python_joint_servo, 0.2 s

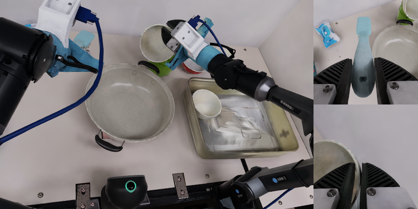R joints 21 84 -51 0 -11 -44, 438 -106 245, 88 37 -29, 46 -58 67, 9. L joints -25 60 -69 2 60 -2, 273 174 300, 64 -26 -72, -37 -93 0, 30. Camera -107 193 734, 48 -35 -80, -18 -94 30
right.servo_j([0.371, 1.463, -0.889, -0.005, -0.200, -0.773])
right.gripper.move(0.009)
left.servo_j([-0.440, 1.045, -1.208, 0.035, 1.054, -0.032])
left.gripper.move(0.030)

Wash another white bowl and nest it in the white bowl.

right.servo_j([0.306, 1.492, -0.967, -0.007, -0.093, -0.674])
right.gripper.move(0.000)
left.gripper.move(0.000)
